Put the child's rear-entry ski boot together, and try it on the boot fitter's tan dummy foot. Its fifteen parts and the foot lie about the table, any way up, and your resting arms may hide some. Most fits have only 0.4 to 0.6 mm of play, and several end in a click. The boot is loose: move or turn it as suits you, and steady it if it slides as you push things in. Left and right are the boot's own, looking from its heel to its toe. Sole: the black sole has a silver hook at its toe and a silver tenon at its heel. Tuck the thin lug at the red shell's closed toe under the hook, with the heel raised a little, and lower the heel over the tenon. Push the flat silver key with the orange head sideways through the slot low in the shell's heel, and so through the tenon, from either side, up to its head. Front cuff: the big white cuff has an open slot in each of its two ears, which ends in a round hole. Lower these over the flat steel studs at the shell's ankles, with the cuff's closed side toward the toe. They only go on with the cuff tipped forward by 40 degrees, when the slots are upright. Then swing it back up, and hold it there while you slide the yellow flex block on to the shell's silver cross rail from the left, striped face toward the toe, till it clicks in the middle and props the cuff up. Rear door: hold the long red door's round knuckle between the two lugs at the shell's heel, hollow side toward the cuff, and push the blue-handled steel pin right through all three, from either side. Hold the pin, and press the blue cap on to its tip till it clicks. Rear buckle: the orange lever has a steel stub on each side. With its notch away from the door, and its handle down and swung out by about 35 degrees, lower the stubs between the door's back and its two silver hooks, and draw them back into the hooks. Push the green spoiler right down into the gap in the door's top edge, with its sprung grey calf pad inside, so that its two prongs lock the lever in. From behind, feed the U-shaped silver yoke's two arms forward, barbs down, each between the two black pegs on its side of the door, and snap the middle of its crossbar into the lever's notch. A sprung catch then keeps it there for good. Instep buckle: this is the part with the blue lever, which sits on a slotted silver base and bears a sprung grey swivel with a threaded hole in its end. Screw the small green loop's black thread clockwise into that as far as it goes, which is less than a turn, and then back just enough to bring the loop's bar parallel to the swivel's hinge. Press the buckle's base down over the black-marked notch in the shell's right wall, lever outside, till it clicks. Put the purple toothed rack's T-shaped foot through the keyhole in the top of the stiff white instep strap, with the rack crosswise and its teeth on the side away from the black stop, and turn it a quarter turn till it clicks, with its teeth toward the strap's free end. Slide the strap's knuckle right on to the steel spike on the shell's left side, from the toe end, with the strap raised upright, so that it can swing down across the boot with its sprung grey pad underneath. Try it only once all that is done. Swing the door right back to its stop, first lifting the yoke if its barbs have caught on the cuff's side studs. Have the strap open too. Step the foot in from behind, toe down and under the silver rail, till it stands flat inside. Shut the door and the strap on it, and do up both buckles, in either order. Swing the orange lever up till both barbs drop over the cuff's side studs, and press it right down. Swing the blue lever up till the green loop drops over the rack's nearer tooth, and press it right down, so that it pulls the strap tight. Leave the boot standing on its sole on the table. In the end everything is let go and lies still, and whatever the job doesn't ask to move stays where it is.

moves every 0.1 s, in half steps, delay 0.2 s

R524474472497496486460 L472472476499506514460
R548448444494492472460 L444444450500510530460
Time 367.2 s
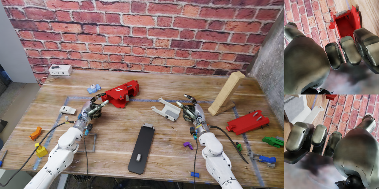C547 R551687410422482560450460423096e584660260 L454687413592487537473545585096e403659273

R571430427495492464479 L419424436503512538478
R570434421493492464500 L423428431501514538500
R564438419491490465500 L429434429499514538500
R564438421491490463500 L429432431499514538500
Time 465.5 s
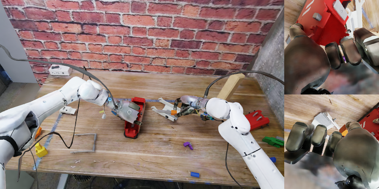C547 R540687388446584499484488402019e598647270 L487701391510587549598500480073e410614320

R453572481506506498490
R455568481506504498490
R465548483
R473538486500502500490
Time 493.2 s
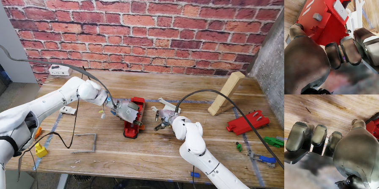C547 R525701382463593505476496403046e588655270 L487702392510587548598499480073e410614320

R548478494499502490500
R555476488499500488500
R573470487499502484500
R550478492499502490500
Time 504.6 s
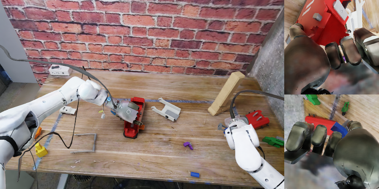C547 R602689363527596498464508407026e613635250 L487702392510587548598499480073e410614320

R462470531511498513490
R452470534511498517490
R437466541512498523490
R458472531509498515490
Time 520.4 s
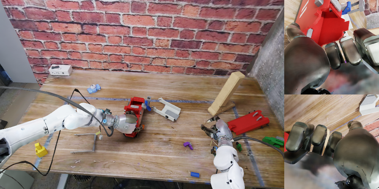C547 R584693376462563568412499452028e574667230 L487702390517555582598501479085e389623303

R544504477498514500500 L500494502516500495500
R554504470496516498500 L501486510524500494500
R568504465496520498500e505496486 L498488504526498494500
R544502477498514498500 L498494500516498495500
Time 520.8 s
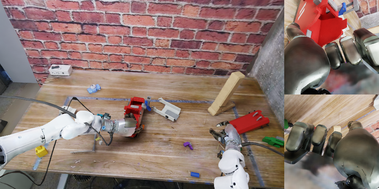C547 R592694371468564570408499460028e574667228 L487702390518545588598501479085e387625300

R544504477496512498500 L498492502516500495500
R556506472496516498500 L497486508522500494500
R570506465496520496500 L494490506524498494500
R544504477498514498500 L494496504516498495500
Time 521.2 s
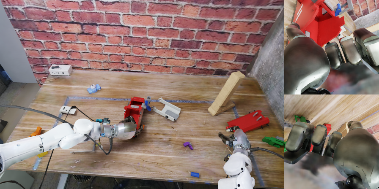C547 R604696365478567571404499471028e574667226 L487702388520531593598501479085e386628296

R541516479498512500500 L496496506506498496500
R550526474498514500500 L495490512
R558536468496518498500 L499484514
R538528477496512500500 L501482514
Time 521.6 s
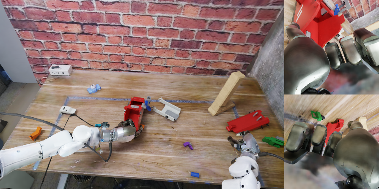C547 R613698361484568572402500479028e574667225 L486704388519528594598501479085e386630294

R527528484496508500500 L501482514504500498460
R525528486498508500500 L501482514504500498460
R523528486498508500500 L501482512504498498460
R517524489500506500500 L501482512504498498460
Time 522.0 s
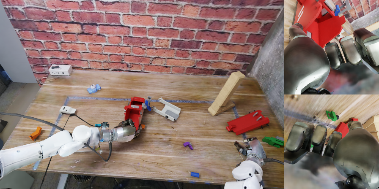C547 R620703357490570571401500486028e572667224 L486704388520528594598501479074e386630294

R514520493500504500500 L501482512504500498460
R510518493498504502500 L499482512
R510516493 L499482514
R510512495500504500500 L501482514
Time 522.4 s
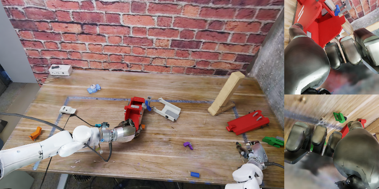C547 R622707355492570571401500489028e571668224 L486704388519528594598501480074e386630294

R510510495 L501482512
R508512495500504500500 L501482512
R506508498 L501482514
R502506500 L501482514
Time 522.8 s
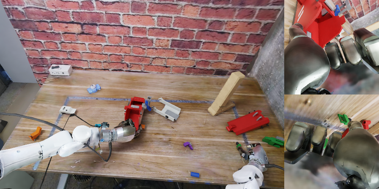C547 R625709354494570571400500491028e570668224 L486704388519528594598501480074e386630294

L501482512
L501482512
L501482512
L501482514
L501482514
L501484512
L501484512
L501484512
L501484512
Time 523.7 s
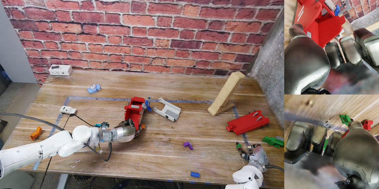C547 R625710354494570571400500492028e570668224 L486704388520528594598501479074e386630294

L501486510
L501486508
L503488508
L503488508
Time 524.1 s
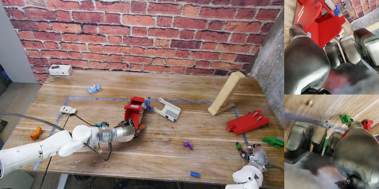C547 R625710354494570571400500492028e569668224 L486703388519528594598501480074e386630294

L503488508
L502488506
L502488506
L502490506
L502490506
L502490506
L502490506
L502490504
L502492504
L502494502
L502494502
L502494502
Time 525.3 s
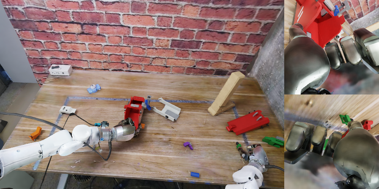C547 R625710354494570571400500492028e569668225 L486703389519527594598500480074e386630294

L502496502
L502496500
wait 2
R497510510 L500500500
R495520518500502500500 L500502500
R491524521 L500504498502500500490
R491518519 L500506498
R495514514 L500508496
R495512512500502500500 L500510496
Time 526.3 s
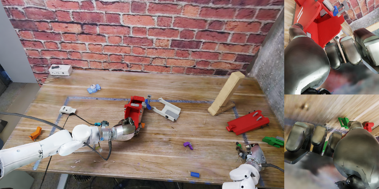C547 R624713357495570571400500493028e568669228 L486702389520525595598500480074e386630294

R495512512 L500510494500500498490
R495512514 L498510494
R497510510 L498512494
R497508508500500502490 L500512494
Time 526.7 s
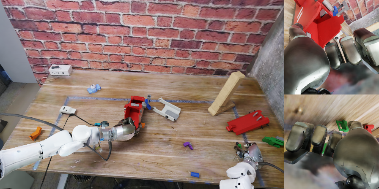C547 R624715360496570571400500494028e567669230 L486702389520524595598500480074e386630294

R496506506500500502490 L500514494
R496504504500500500478 L499512492
R496502502500498500483 L499512492
R496502500498498502495 L499512492
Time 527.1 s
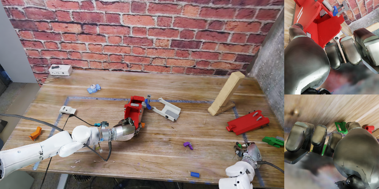C547 R624716361496570571400500494009e567670232 L486702390520524595598499480074e386630294

R498502500498500502495 L499512492
R500502498500500500495 L499512492
L499512492
L499510492
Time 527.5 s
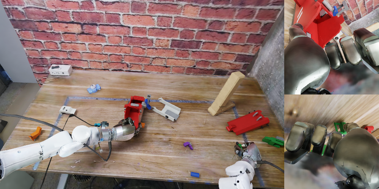C547 R624716361496570571400500494009e567670232 L486702390520524595598499480074e386630294

R498506496 L500510494
R498504496 L500508496
L500506496
L500506496
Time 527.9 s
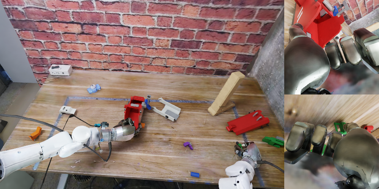C547 R624716361496570571400500494009e567670232 L486703389520524595598499480074e386631294

L500506496
L500506496
L500506496
L500506496
L500504496
L500504496
L500504498
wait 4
L500504498
L500508498
R490472503498496498495 L500506498
R480444505498492494495 L500504498
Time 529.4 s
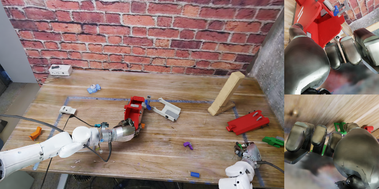C547 R624716361496570571400500494008e568669231 L486704389520525595598499480074e386631294

R479428510501490492495 L500504498
R459444513501482488495 L498504498
R441464512497474482495 L498504498
R447480510497478486495
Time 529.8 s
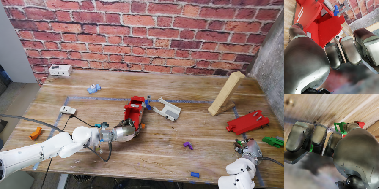C547 R618706362494571570401504487008e571668230 L486704389520525595598499480074e387631294

R445480512497478486495
R439476513497474482495
R447480512497478484495
R447480512497478484495
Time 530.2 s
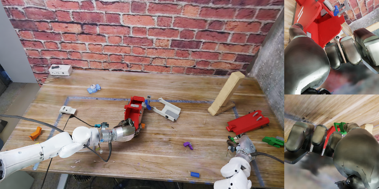C547 R607703364490574567405513471008e576666227 L486704389520525595598499480074e387631294

R437476515497474484495
R445478512499476486495
R445480512499476484495
R439478513497474482495
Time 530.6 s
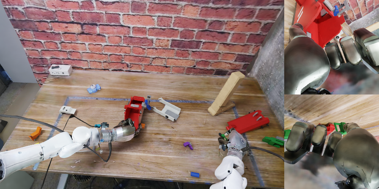C547 R595699366487577563413522455008e582663226 L486704389520525595598499480074e387631294

R445478512497478486495
R445474516499478486495
R439472517499474482495
R447474516499478486495e538478523
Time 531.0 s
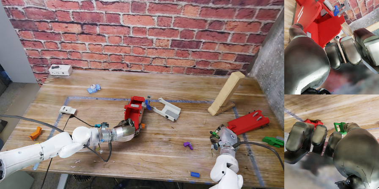C547 R584696368485580558424528442008e588660227 L486704389520525595598499480074e387631294

R445474516499476486495
R439470518499474482495
R447472516499478484495
R445472518499478486495
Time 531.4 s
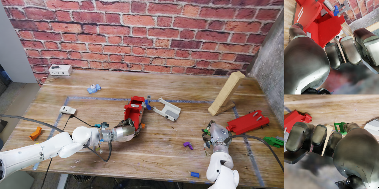C547 R574693369484582554436533431008e594657231 L486704389520525595598499480074e387631294

R439470518499474484495
R447472518501476486495
R447470518501476484495
R439470517499474482495
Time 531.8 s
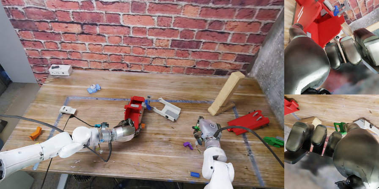C547 R563689372484585550450537422008e598654237 L486704389520525595598499480074e387631294

R445472516499478486495
R445470518501478486495
R437470519499474482495
R447470518501478486495
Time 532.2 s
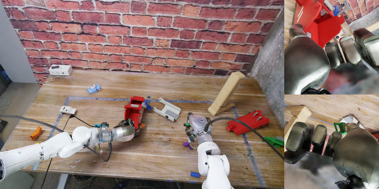C547 R553686373485588546466539414008e601651244 L486704389520525595598499480074e387631294

R447468520501478486495
R439470518499474484495
R449470518501478486495
R451466520501480486495
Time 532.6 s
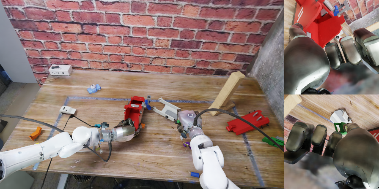C547 R540683375486590541485539409008e602649251 L486704389520525595598499480074e387631294

R441470518499476484495
R447470520501478486495
R447466522503478486495
R439468520499476484495
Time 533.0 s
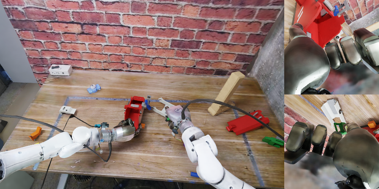C547 R530679377489592538503538408008e602647260 L486704389520525595598499480074e387631294

R447470518501480488495
R445466522501478488495
R437470521499474484495
R445468520501478488495
